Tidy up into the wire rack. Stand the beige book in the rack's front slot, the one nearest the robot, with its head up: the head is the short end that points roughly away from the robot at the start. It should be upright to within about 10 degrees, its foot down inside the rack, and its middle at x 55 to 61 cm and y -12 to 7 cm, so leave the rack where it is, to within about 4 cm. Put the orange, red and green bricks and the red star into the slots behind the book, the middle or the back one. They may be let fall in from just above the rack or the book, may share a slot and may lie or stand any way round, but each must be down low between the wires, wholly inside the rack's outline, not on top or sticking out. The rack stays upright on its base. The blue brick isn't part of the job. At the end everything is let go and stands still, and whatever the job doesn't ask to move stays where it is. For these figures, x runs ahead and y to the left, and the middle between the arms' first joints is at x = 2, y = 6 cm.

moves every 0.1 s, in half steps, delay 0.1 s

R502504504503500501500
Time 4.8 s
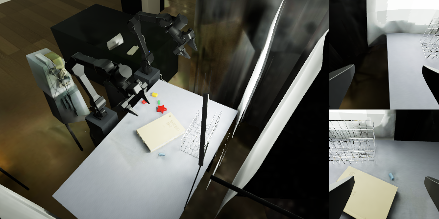C550 R476684412565564458447498415087 L543682518566563459447500415087

R510514513507500501500
R522528527514500502500
R530544545524498504500
R534556559530498508500
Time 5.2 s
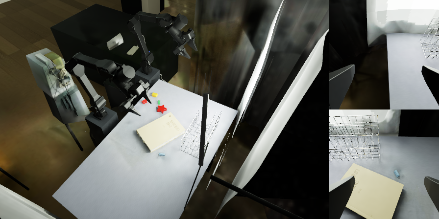C550 R478688416564568463448503415086 L543682518566563459447500415086

R535564574535500512500
R533574588536502516500
R527580600536504520500
R520586608535506523500
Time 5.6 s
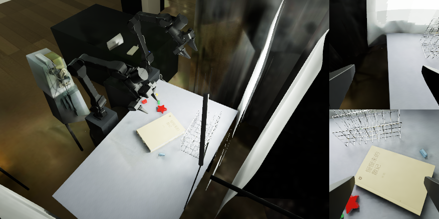C550 R485701432557580480446518418086 L543682518566563459447500415086

R509586613533508527500
R497586616530508530500
R484582616524510533500
R473580610521512534500
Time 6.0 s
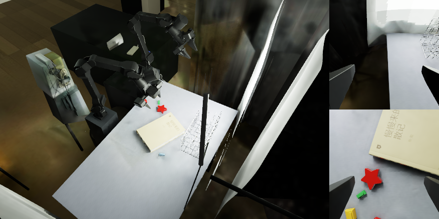C550 R486718455539592495438523425086 L543682518566563459447500415086

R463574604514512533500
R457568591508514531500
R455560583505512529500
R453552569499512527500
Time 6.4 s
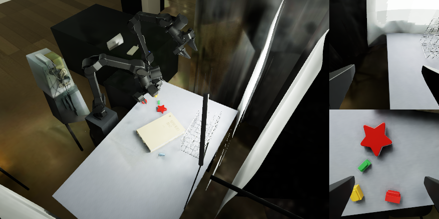C550 R478733475518598500427513433086 L543682518566563459447500415086

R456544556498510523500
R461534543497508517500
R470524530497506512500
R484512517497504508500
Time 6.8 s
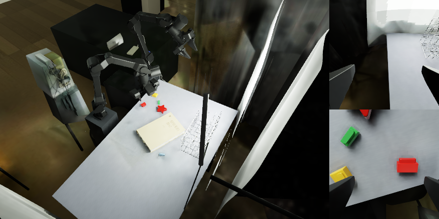C550 R470741486503600498422501437086 L543682518566563459447500415086

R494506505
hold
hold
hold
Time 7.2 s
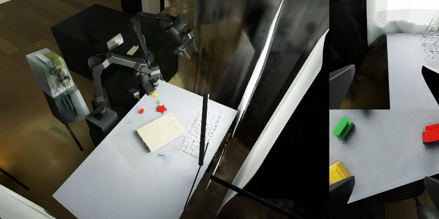C550 R468742487501600497421498438086 L543682518566563459447500415086

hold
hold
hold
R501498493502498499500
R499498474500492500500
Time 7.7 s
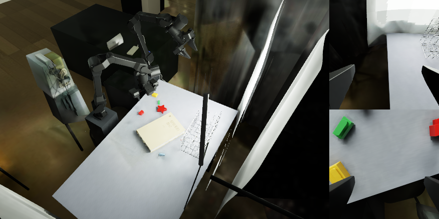C550 R468742487501600497421498438086 L543682518566563459447500415086

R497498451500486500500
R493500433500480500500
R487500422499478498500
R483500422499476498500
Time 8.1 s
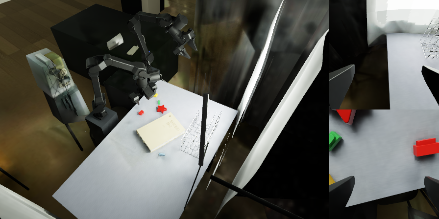C550 R467742476501600497428498431086 L543682518566563459447500415086

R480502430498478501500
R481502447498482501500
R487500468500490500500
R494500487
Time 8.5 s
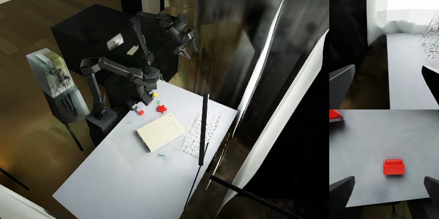C550 R463742464501600497438498421086 L543682518566563459447500415086

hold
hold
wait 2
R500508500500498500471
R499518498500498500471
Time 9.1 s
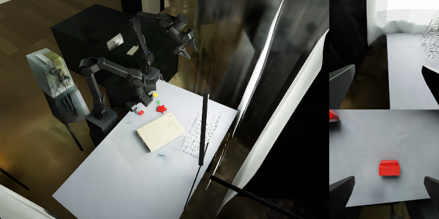C550 R463742463501600498439499421079 L543682518566563459447500415086

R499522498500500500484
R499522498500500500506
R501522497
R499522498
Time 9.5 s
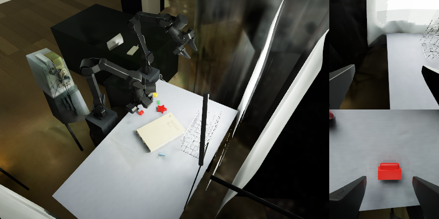C550 R462746463501600498439499421056 L543682518566563459447500415086

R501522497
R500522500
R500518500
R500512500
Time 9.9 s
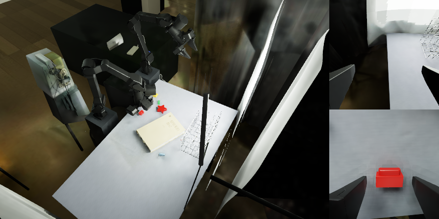C550 R462750463501600498439499421056 L543682518566563459447500415086

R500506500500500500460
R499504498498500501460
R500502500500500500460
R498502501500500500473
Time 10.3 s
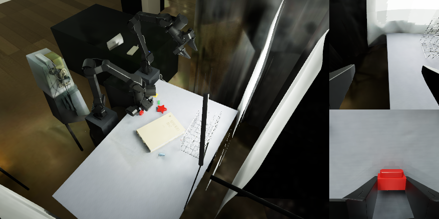C550 R462751463501600498439499421027 L543682518566563459447500415086

R500500500500500500474
R499500498500500500474
R509482491500502500490
R518466483500506500490
R542448467498506487490
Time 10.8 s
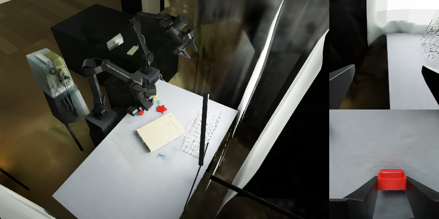C550 R464749462502600498438499421027 L543682518566563459447500415086

R556440454497502479490
R569434445492498473490
R571432440490498469490
R573434439488496470490
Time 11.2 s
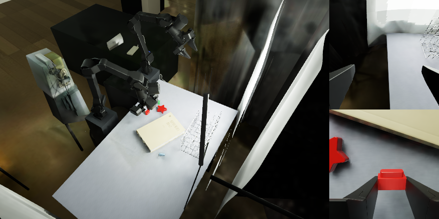C550 R475738452515599495438505422027 L543682518566563459447500415086

R575436438486494471490
R575438438483494473490
R576438435483494473490
R576436435481494474490
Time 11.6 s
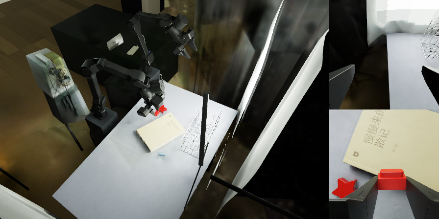C550 R490725440535593486443510419027 L543682518566563459447500415087

R576438435479492474490
R575440438477492475490
R576438435476492474490
R576438435475494476490
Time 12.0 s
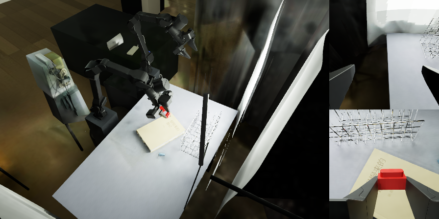C550 R506714427552582476449507414027 L543682518566563459447500415087

R576438435474494477490
R572440437473496480490
R570442438473496480490
R557454451479496483490
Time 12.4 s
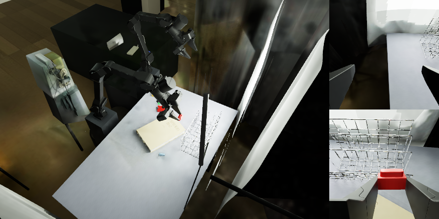C550 R521702414565568466454499411027 L543682518566563459447500415087

R544462462482498486490
R524482480490500494490
R508496494
hold
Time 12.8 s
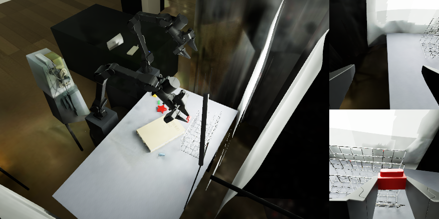C550 R529697408570559460454494411027 L543682518566563459447500415087

hold
hold
R506506495498500496490
R515512490498500492490
R517516490498500492490
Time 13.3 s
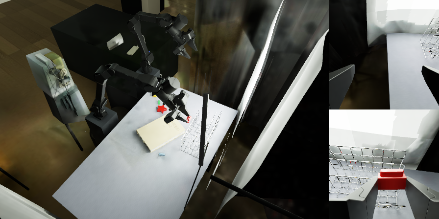C550 R530697407571558460454494411027 L543682518566563459447500415087

R516516488498500492490
R516514488496502491490
R516516488496502491490
R516518488498500490490
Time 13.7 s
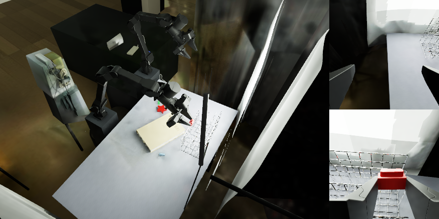C550 R533701405574553458454495412027 L543682518566563459447500415087

R515516490498500490490
R517516490496500491490
R515516490497502493490
R515518490497502493490
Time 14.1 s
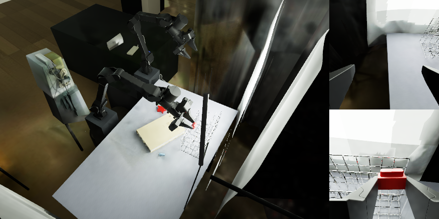C550 R536704403577547457453496412027 L543682518566563459447500415087

R515520490498500490490
R515520490498500490490
R515518489498502490490
R513518490496502491490
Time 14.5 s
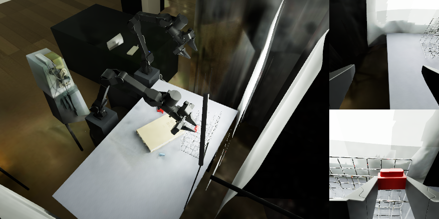C550 R539708401580541455452497412027 L543682518566563459447500415087

R513520490496500491490
R512522492497500493490
R512522492498500492490
R512520492498500490490
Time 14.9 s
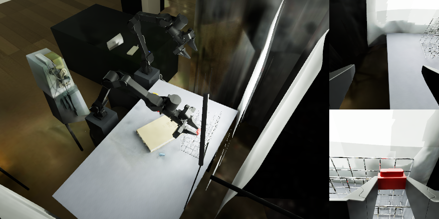C550 R542712399581535454451498413027 L543682518566563459447500415087

R511524495498500490490
R509524496496500491490
R508524494496500491490
R505524496497500493490
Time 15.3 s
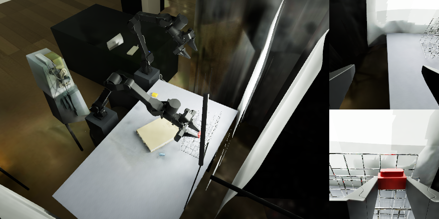C550 R544716398584528453451499413027 L543682518566563459447500416087

R504524498
R502520499
R502514499
R500506500499500498527
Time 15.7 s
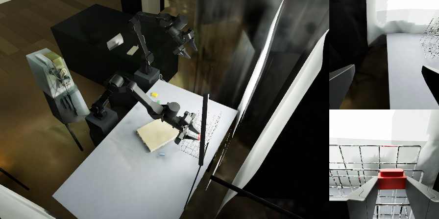C550 R544720398584526453451499413027 L543682518566563459447500416087

R500504500500500500527
R500500500500500500525
hold
hold
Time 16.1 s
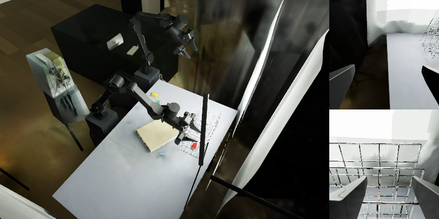C550 R544721397584525452451499413054 L543682518566563459447500416087

hold
hold
hold
R484486508501500502534
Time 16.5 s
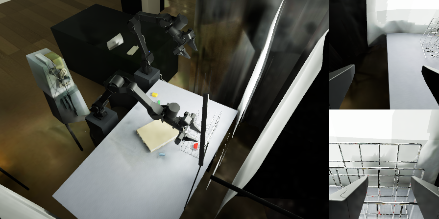C550 R544721397584525452451499413052 L543682518566563459447500416087

R470470516502500504534
R449452528503498505520
R436446537504496509500
R428444539505496511500
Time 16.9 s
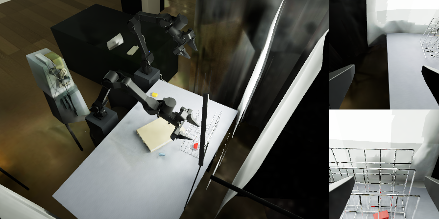C550 R537714401584529453452499412087 L543682518566563459447500416087

R427444541506496513500
R432448539503498512500
R435452535503498512500
R463474520503498505500
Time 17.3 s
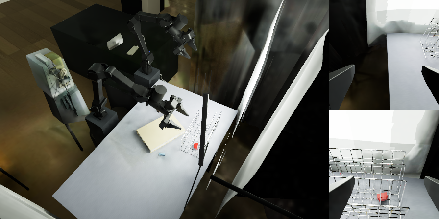C550 R524703409582537457454498411086 L543682518566563459447500416087

R487490506
hold
hold
hold
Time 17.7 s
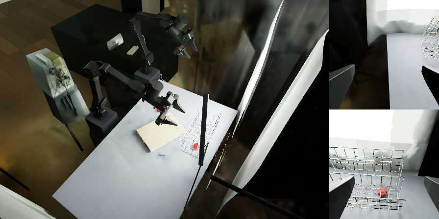C550 R520700411582538457454497411086 L543682518566563459447500416087

R500504500503500501500
R505512511508500503500
R508526523519500507500
R512538534527500510500
R511548546535502512500
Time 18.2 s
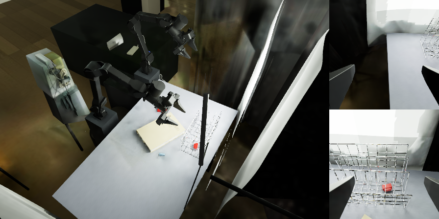C550 R521704414580544460454503411086 L543682518566563459447500416087

R509558556541504516500
R504564565544508519500
R498568572546512522500
R492570577548514526500
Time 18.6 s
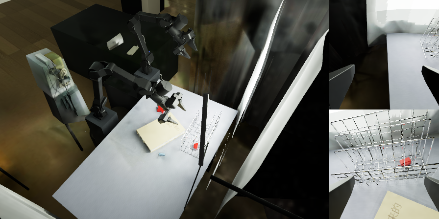C550 R522715426572563472448522417086 L543682518566563459447500416087

R482570579548518531500
R474566581545522534500
R466564582542526538500
R459556581536528538500
